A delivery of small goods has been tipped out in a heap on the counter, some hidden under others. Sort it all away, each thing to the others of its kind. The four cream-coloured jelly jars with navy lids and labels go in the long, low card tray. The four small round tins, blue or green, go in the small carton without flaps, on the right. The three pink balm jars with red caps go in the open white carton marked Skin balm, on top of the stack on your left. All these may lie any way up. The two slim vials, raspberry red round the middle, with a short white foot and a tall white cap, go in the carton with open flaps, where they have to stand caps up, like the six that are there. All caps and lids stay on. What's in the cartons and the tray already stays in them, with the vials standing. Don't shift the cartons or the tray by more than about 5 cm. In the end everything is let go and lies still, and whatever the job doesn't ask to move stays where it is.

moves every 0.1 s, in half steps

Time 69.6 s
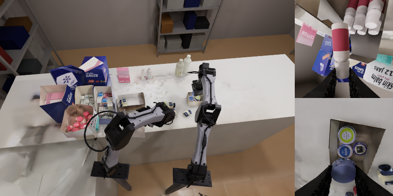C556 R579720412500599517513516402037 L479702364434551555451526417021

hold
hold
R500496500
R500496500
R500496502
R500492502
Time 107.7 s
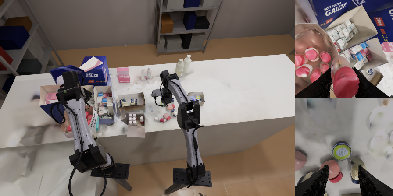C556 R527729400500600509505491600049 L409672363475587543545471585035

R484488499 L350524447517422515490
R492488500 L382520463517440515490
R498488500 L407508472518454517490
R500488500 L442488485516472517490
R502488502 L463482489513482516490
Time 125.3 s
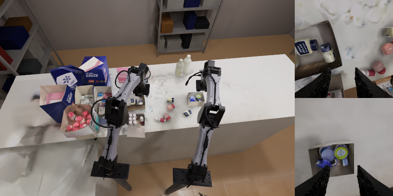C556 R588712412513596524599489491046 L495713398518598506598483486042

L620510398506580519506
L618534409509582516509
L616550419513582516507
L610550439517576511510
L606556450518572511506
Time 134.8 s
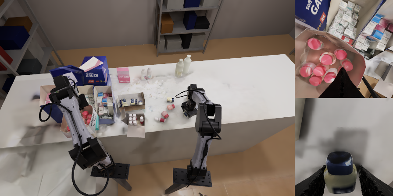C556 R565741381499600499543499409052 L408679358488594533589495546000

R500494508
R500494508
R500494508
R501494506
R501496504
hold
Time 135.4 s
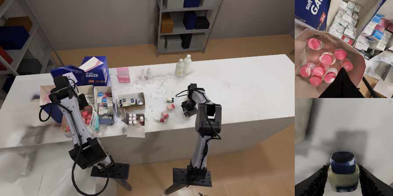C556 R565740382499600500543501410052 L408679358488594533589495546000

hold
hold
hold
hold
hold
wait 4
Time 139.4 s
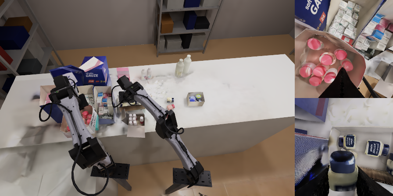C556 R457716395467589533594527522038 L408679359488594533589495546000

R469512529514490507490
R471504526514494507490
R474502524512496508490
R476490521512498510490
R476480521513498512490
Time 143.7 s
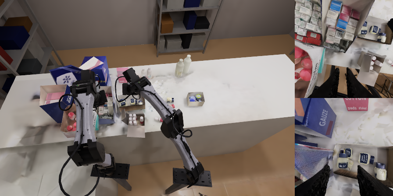C556 R465698403462581545593531521046 L437680366502595533595487529015

R675418546500534498500 L653546512485502485505
R675420540504534499500 L648568517481496488508
R672416532509534502500 L644578526482492489506
R672414530511534504500 L643578532486488491508
R669412537515536505500 L644576536488486492505
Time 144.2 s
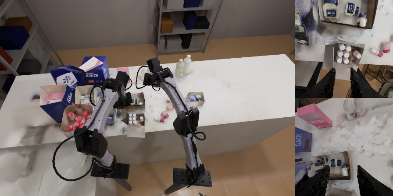C556 R499688413474581552595531499046 L469693369511598519596484524027

R668414541517536505500 L644576536491482494508
R667422539515536503500 L646576537491478496506
R656426535515534501500 L649570539493474497508
R647420531516532501500 L652560545495472497505
R613426524516524501500 L654556544498468498508
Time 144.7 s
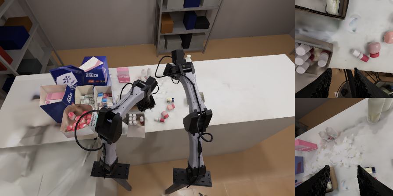C556 R530676422485576563592534481046 L499711375511599509594487532039

R585452517510520500500 L651558541496466499506
R549484508502512498500 L637562531494466501508
R526502507498508498500 L621566524495466503505
R515512503495504497500 L580558512495468505508
R515508503 L547550503495472505506
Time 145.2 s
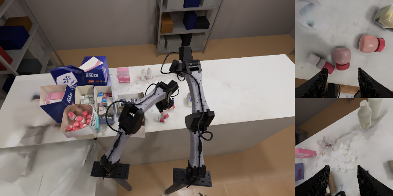C556 R537672423488575565591535477046 L525726381510599507588487546052

R515500503 L516528497495478507500
R515494503 L506508501499486504500
R515496503 L504500499501492504500
R513496503 L501500496501494504500
R511496504 L501500496501496504500
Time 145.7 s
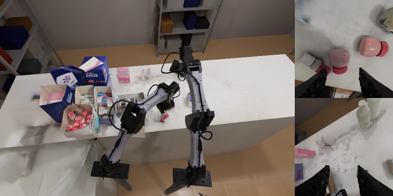C556 R538672423488575565591535476046 L526728382510599507584488552053

R507496503 L501500496
R504500501 L501500494
R502506502 L501500494
R500506500 L499500494
R500506500 L497502496
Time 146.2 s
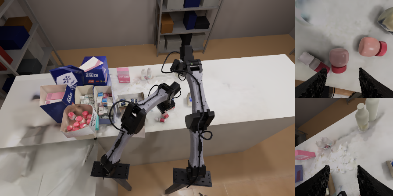C556 R539671423489574566591535476046 L527728382509599508584488553053

R500506500 L495502497
R500506500 L495504495
R500506500 L495504495
R500506500 L497504496
R500506500 L497504496
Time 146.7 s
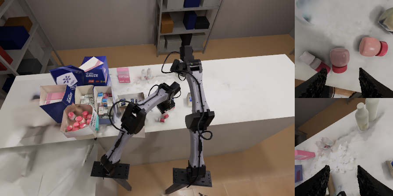C556 R539672423489575566591534475046 L527728381508599508584489553053

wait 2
R498496502
R500494502
R500494502
R500494502
R498494502
R498494502
R498494500
R498494500
R498494500 L500520498495502505500
R498494502 L499540496491502508500
R498494500 L502556498490502510500
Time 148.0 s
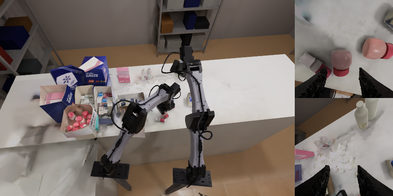C556 R539673423490575565591534475046 L526732381505600505584493554053

R498494500 L502560498490502510500
L504544501493502506500
L505530503496502503500
L507512503
L509502504
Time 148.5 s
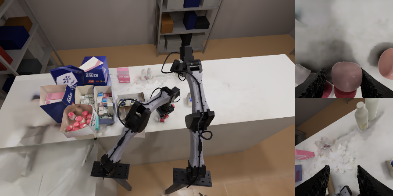C556 R539672423490575565591534475046 L525741380500600499584500554053

L509498506
L509496506
L509496506
L509498506
L507498503
L504500501
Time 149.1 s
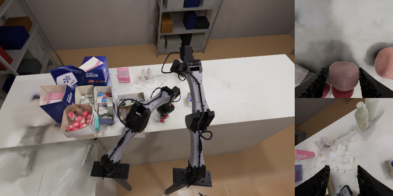C556 R539672423490575565591534475046 L526740380501600500584499554053

hold
hold
hold
hold
L500500500500502500482
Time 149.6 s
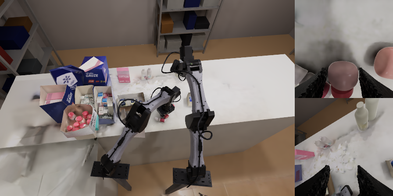C556 R539672423490575565591534475046 L526740380501600500584499554049

L500500500500502500482
L500500500500502500490
L500500500500502500495
L500500500500500500495
L500500500500500500495
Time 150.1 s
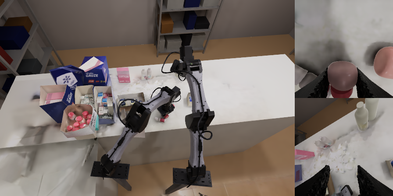C556 R539672423490575565591534475046 L527740381501600500585499553041

L500484500502500498460
L500470500505500495490
L496432499507500494490
L491396496509498492490
L458358486511494492490
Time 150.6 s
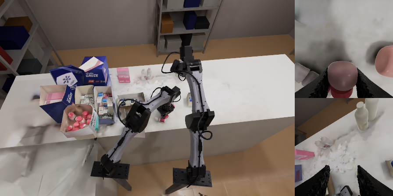C556 R539672423490575565591534475046 L526738380501600500585500553040

L430322479512490489490
L394316469514484489490
L364338462511480492490
L342376457507474494490
L340402455505472497490
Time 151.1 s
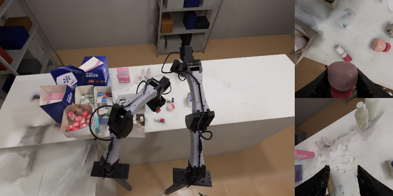C556 R539672423490575565591534475046 L507710374507600508579490560040

L343412450505470497490
L349410449507468494490
L348408447509464494490
L346410444509462496490
L347414439507458496490
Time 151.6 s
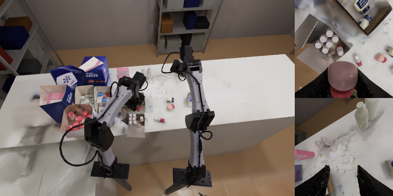C556 R539672423490575565591534475046 L478693368507599515563484576040

L350418435506454499490
L351422432508450498490
L353424430512446498490
L351422430522440498490
L353422432530436498490
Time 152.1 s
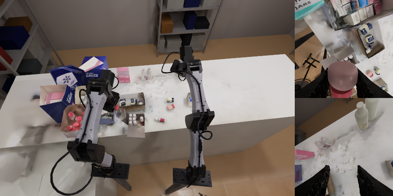C556 R539672423490575565591534475046 L447678359502597524531477592040

L352434434531430502490
L352452436527426505490
L351482439513424502490
L351504441500422500490
L366528446491430496490
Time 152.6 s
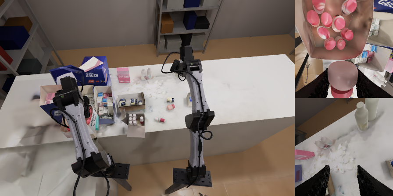C556 R539672423490575565591534475046 L415672347485594529482468593040

L381542455488440492490
L410542467493456495490
L434536475500466500490
L463518489505482505490
L477504499507488507490
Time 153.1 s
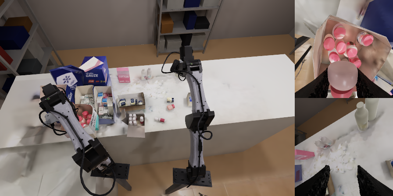C556 R539672423490575565591534475046 L401680341485597518459477588040

L482496502510492508490
L486498501507492507490
L486498501507492507490
L487498498507492507490
L489496498505494505490
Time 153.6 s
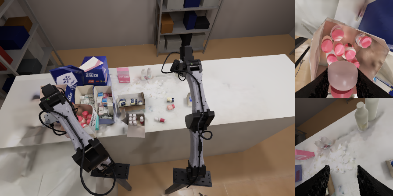C556 R539672423490575565591534475046 L400681342484597519458476587040

L493492497505494505490
L497490496505496505490
L501492496
L501496496
hold
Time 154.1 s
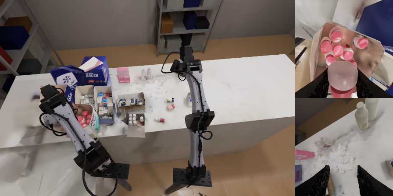C556 R539672423490575565591534475046 L399679341481596522457472586040

hold
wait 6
R519500502502504500500 L501522504492502491490
R540500504502508500500 L501544506485502485490
R570502504502516500500 L503572505475502477490
R598492502506522499500 L504594501468502472490
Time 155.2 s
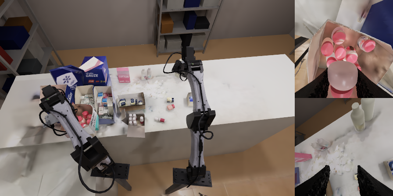C556 R544675425492576565590534471046 L399686342487598514455482588040

R594484499508520498500 L506578499472502475490
R577474497510516498500 L506556499480502482490
R542472497508510498500 L504526501490502490490
R517478494506506499500 L506514501494502493490
R509484492 L506508499495502495490
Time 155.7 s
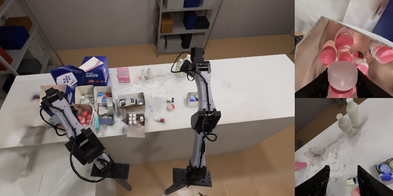C556 R555674426497574567587535466046 L399694342495600505454493589040

R507484493 L506508499495502495490
R506484491 L506508499495502495514
R508486488 L506508499495502495508
R506488491 L506506499497502496507
R505490493 L506504499
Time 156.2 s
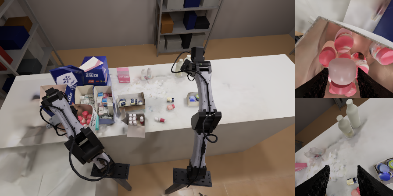C556 R556672425498573568587535465046 L398695342496600504454495589048

R504496497 L505502497
R504504499 L505502497
R502506500 L505500497
L504480499505500503500
L504460499512500510500
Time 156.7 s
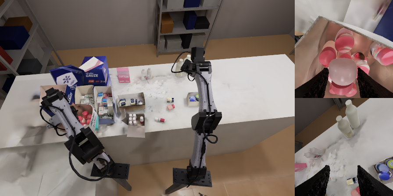C556 R556672425499573568587534465046 L399695342496600504454495589048

L502422500520504518500
L502384500530510525500
L522370506532528528500
L545380509528544527500
L584424520516570519500
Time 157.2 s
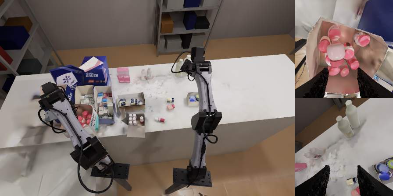C556 R556672425499573568587534465046 L401679344485597519467477592048

L609456533507588515500
L623486540500600510500
L624506540495606507500
L624522536493608506500
L622530536493608506500
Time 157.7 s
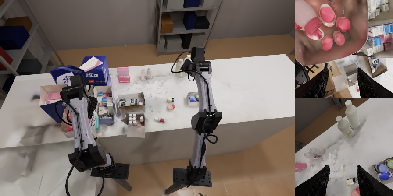C556 R556672425499573568587534465046 L425680352493598521531482593048

L623532542499608506500
L625534550503610505500
L629538563509610506500
L633540573513610503500
L640544578515610503500
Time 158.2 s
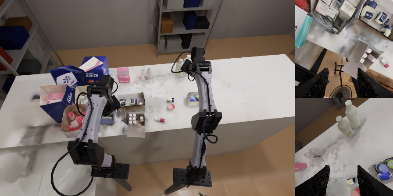C556 R556672425499573568587534465046 L451689359502599516585489551048

L645546579516608501500
L651548579518606500504
L655550579518604498500
L657550580520600498500
L660548582522596496500
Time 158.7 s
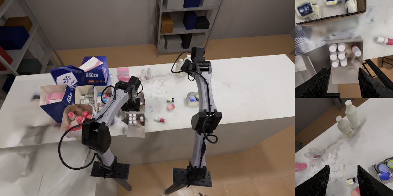C556 R556672425499573568587534465046 L478704368507599511599494488051

L663538587525592493500
L665532589524590489500
L667532586524588489500
L667536580522588489500
L668538574520586490500
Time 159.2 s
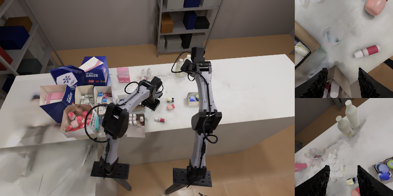C556 R556672425499573568587534465046 L506717381512599511579498439051

L668540572520584490500
L654536563518574490500
L637532552514568491500
L603518534511552492500
L573508520507540493500
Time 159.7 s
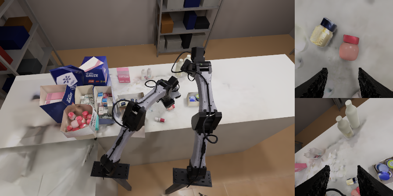C556 R556672425499573568587534465046 L531727393519597515549504413051

L539500500501526496500
L526494497499518494500
L521492494499512494500
L521494494498510492500
L521496494498508492500
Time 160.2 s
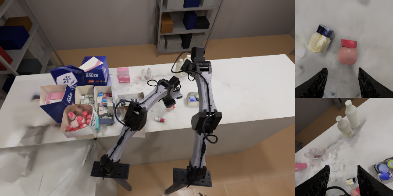C556 R556672425499573568587534465046 L533727394519597514543505410051

L522496496498508492500
L520496496499506494500
L516496497499504494500
L509498496
hold
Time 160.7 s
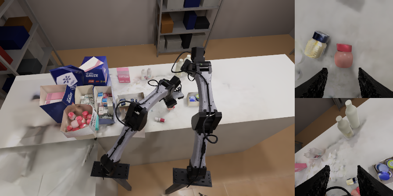C556 R556672425499573568587534465046 L536727393522597513540503409051

hold
hold
hold
L505502503502500500505
L509506504504502499505
L511524504500502500500
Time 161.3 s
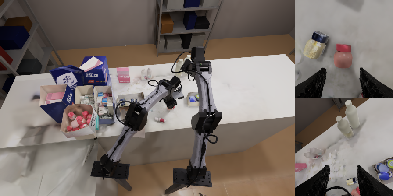C556 R556672425499573568587534465046 L536727393522597512540502408055

L511544504498502502500
L512560508497502505500
L512564510497500505500
L515550511
L512536510500500500500
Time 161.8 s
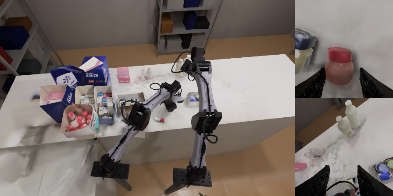C556 R556672425499573568587534465046 L536739392518598507539499408056

L511514512
L511504514
L508498511
L508498509
L506500507
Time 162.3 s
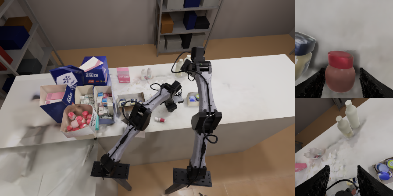C556 R556672425499573568587534465046 L537740393518598507539499408056

L506500507
L506500507
L505500505
L503500505
L503500504
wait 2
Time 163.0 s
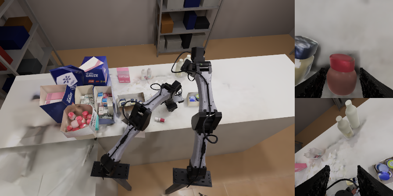C556 R556672425499573568587534465046 L538740394519598508539500408056

hold
hold
L498500498500500502480
L498502498500500502480
L498500498500500502489
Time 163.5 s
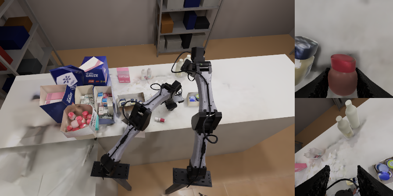C556 R556672425499573568587534465046 L538740394519598509539500408041

L498502498500500502495
L498500498500500502495
L498502498500500502495
L498484498502500500460
L498468498504500499490
L493430497505500497490
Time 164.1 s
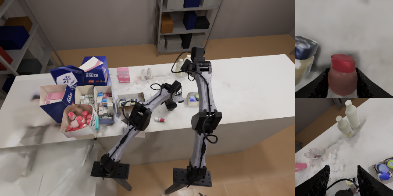C556 R556672425499573568587534465046 L538740394519598508539500408041

L491390496507500496490
L470344492509496494490
L449302488513494491490
R495512497496490493500 L409300474513488491490
R491524494492480483500 L381308465513486491490
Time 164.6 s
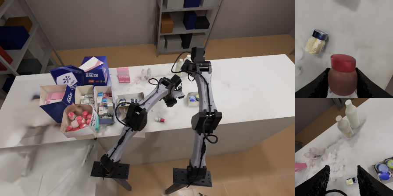C556 R556673424499573568588533465046 L533720390521597511540502408041

R481548488487462468500 L350340465511478494490
R472564483483446455500 L344366477513476493490
R465580479479430445500 L342392475513472493490
R459582478479418439500 L348402474515472493490
R452586475479408437504 L350400474519470492490
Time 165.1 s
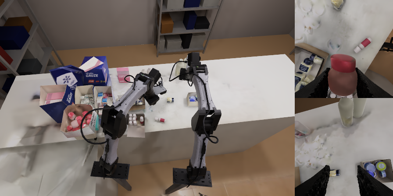C556 R553688420498583556600506494046 L502700381520597515555502417041

R452584475479404437500 L352394473521470492490
R454582477481400438505 L349394470521466494490
R456586476482400440500 L346400464518464496490
R458596474478398443500 L341410453512460500490
R458598474477396446500 L340416445508458500490
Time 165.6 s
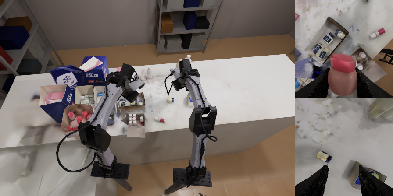C556 R545702414497590544583477551051 L473683378518593531575507434041

R458602476475394448500 L339424439507454503490
R459620472471392449500 L339428433507452503490
R461634471466398454500 L339440431507448503490
R463640469465404456500 L337450431509444504490
R472620471468422466505 L339470431509440504490
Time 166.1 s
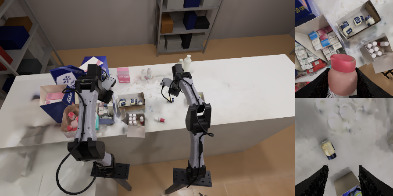C556 R539715411498594535534468589052 L439673369505592539594509467041

R478600470472436473505 L343492432509438504490
R485576475478458480500 L357518437507442505490
R489564478479474486500 L368526451510448508490
R492562479480484490500 L401518473514462509490
R492562479480490492500 L422504487517472513490
